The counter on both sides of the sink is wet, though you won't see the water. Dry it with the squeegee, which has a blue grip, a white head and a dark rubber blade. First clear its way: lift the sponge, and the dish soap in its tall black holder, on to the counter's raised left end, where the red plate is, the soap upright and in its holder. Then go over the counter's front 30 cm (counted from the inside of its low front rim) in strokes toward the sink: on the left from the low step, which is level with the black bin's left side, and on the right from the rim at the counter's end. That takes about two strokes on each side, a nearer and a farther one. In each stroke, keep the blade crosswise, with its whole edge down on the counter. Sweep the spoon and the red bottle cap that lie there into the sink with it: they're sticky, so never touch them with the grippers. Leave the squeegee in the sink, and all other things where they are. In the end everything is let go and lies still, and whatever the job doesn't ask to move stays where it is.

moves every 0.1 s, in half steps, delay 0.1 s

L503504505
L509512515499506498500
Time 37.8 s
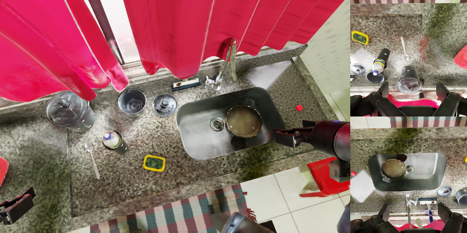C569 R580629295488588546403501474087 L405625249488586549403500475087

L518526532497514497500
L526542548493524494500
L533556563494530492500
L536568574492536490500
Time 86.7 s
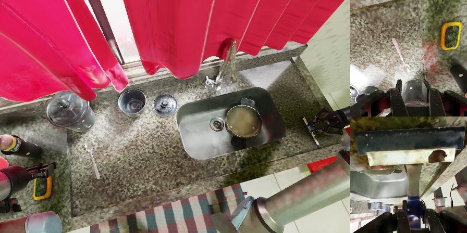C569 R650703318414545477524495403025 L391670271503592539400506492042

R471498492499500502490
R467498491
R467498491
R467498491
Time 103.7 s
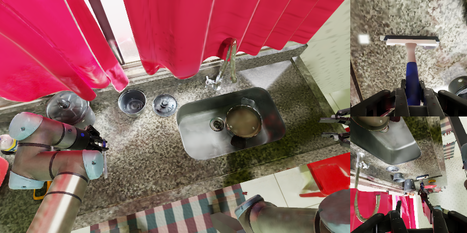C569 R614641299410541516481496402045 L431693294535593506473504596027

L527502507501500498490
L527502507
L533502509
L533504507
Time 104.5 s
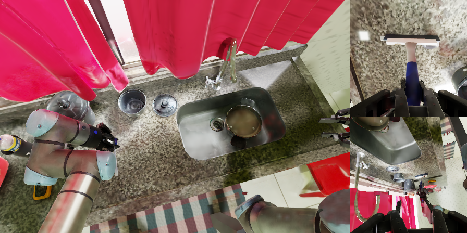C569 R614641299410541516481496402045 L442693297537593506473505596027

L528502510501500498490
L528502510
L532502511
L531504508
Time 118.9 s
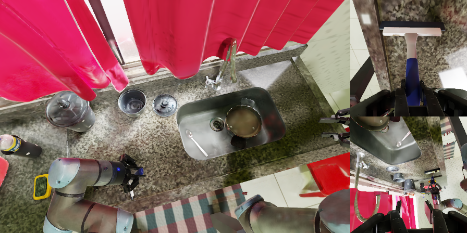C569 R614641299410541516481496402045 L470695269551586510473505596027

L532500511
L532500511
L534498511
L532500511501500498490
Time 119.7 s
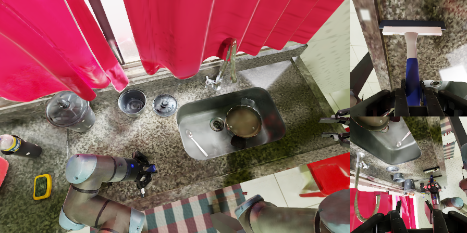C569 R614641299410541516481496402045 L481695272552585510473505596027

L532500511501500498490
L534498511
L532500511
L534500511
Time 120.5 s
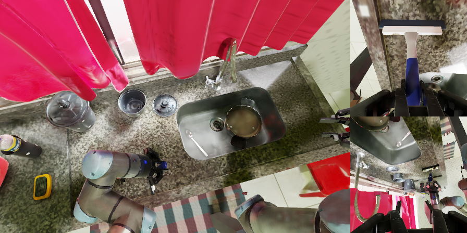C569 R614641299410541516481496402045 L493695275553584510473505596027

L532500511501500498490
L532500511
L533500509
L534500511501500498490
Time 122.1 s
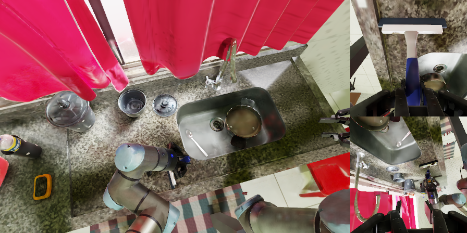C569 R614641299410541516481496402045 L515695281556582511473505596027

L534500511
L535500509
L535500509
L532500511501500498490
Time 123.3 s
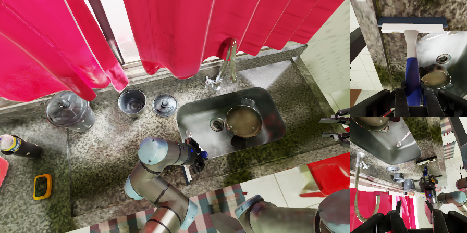C569 R614641299410541516481496402045 L532695286558581511474505596027

L531500508
L530500510
L530500510501500498490
L533502509
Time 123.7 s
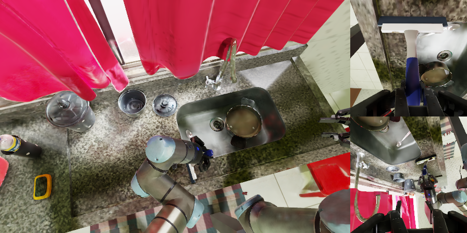C569 R614641299410541516481496402045 L537695287558580511474505596027

L533500509
L535500509
L534500511501500498490
L533502509
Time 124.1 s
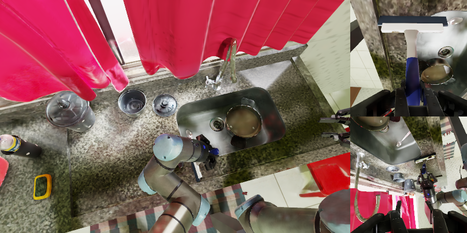C569 R614641299410541516481496402045 L543695289559580512474505596027

L530502510
L520454510502502501490
L511408513503506503490
L510372525506516510490
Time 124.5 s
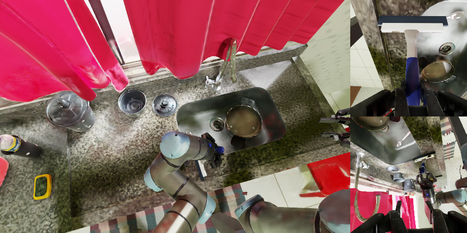C569 R614641299410541516481496402045 L547688290559580512475505597027

L512376540508526517490
L508424533505520512490
L502466515503508505490
hold
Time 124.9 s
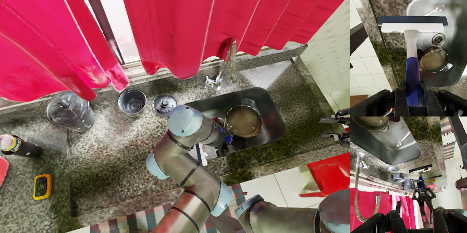C569 R614641299410541516481496402045 L548672295554584508486500599027

hold
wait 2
L501506502501502502490
L506518510505506505490
L511538520510514511490
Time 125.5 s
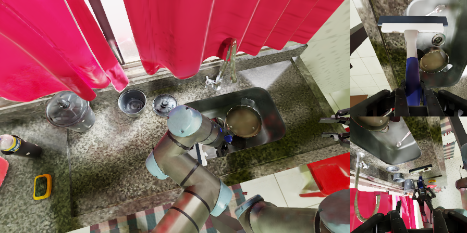C569 R614641299410541516481496402045 L548673296553584508487499599027

L518558532513520514490
L522576541518526519490
L525592548521532524490
L526606550523540529490
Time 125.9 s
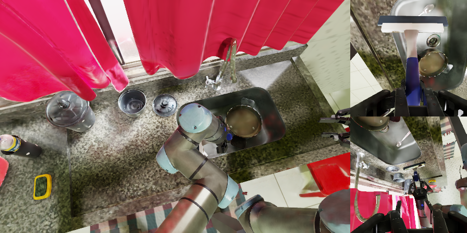C569 R614641299410541516481496402045 L552686303545589510503488599027

L525620552522544533490
L525630552522548535490
L524636550521552537490
L521642547521556539490
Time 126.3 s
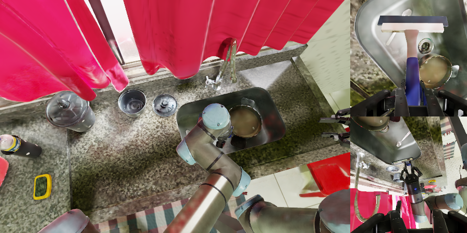C569 R614641299410541516481496402045 L556709312528595512536478591027

L517644544518558540490
L514644539514558539490
L512638534513558539490
L507632527511556536490
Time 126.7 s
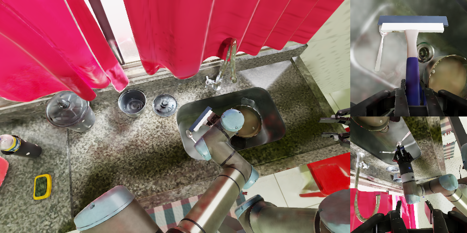C569 R614641299410541516481496402045 L559735320509598515571483568027

L504622524507552535490
L501610519506546533490
L500596515503540528490
L497578510502534523490
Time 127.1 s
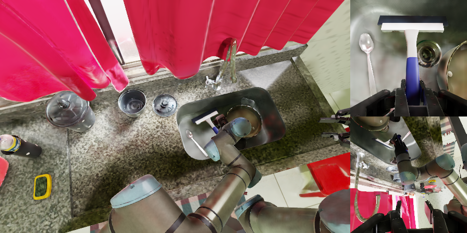C569 R614641299410541516481496402045 L559755323494598519590497543027

L498558508500526516490
L499536504501516511490
L499518502501506504490
L502506501
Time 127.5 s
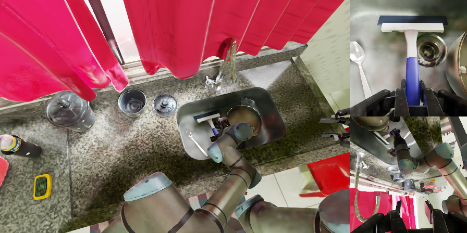C569 R614641299410541516481496402045 L559762324489597521595504532027

hold
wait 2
L500512500
L500524500
L500520500
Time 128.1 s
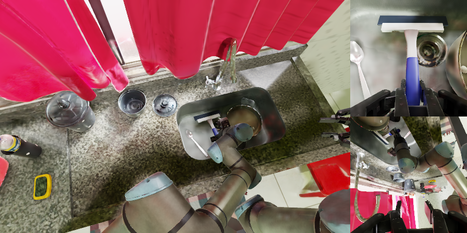C569 R614641299410541516481496402045 L559765324488597520595505532027

L500510500
hold
L500502500
hold
L500504500
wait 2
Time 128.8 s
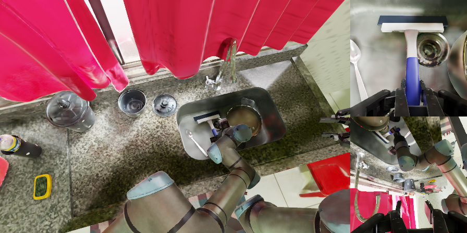C569 R614641299410541516481496402045 L559766324488597521595505532027

L500502500
hold
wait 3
L500500500500500500518
L500500500500500500518
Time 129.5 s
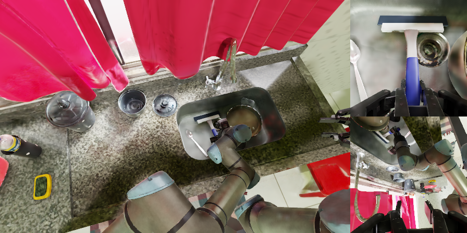C569 R614641299410541516481496402045 L559766324488597521595505532027

L500500500500500500518
L500500500500500500512
hold
hold
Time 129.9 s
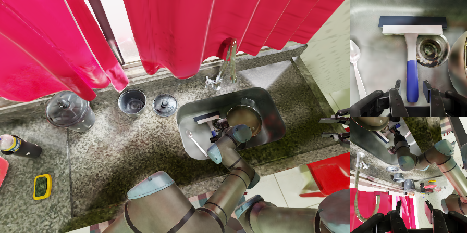C569 R614641299410541516481496402045 L559766324488597521595505532044

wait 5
L490458506
L480418511
L471382517
L470380519
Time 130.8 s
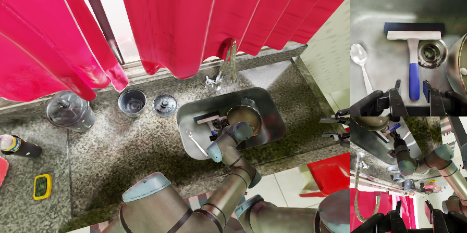C569 R614641299410541516481496402045 L556756325488597521595505532044

L471380517
L473380518
L473380518
L474378520
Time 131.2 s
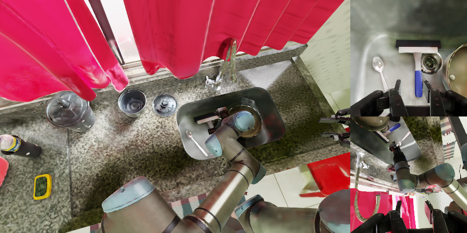C569 R614641299410541516481496402045 L551735328488597520595505532044

L472380519
L472378519
L472380519
L473378518
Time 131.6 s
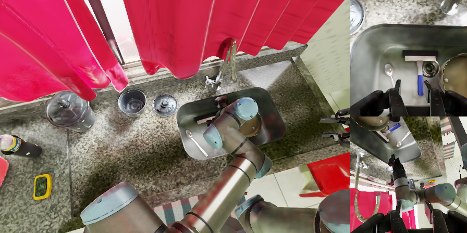C569 R614641299410541516481496402045 L546714331488597520595505532044

L482420512
L492460506
L499492502
L499494502
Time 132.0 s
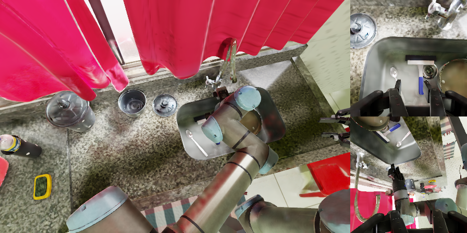C569 R614641299410541516481496402045 L544705333488597521595505532044

L499494502
L499494502
L500496500
hold
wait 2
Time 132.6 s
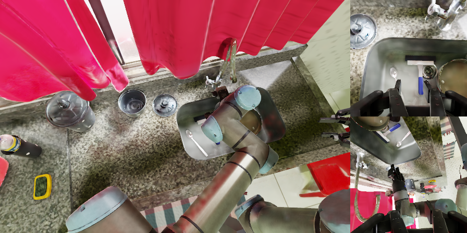C569 R614641299410541516481496402045 L544704333488597521595505532044

hold
hold
hold
hold
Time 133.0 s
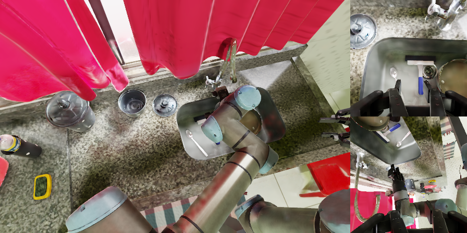C569 R614641299410541516481496402045 L544704333488597521595505532044

hold
hold
hold
hold
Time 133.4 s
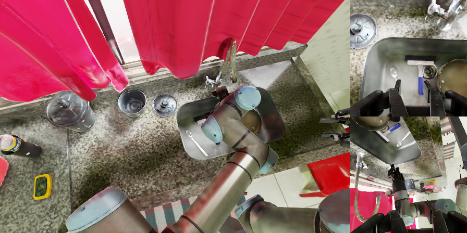C569 R614641299410541516481496402045 L544704333488597521595505532044

hold
hold
hold
hold
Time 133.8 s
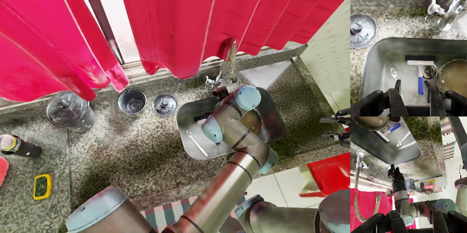C569 R614641299410541516481496402045 L544704333488597521595505532044

done
